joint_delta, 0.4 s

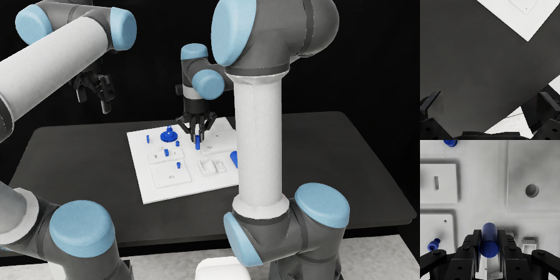R joints -169 -76 115 -128 -91 1, 468 -26 99, -2 -1 -100, 17 -99 1, 15. L joints -205 -117 116 -90 -90 19, 329 248 318, 0 0 -100, -69 -73 0, 85. Camera -576 66 824, 81 -10 -58, -13 -99 0

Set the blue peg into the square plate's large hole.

R623484534500499623486
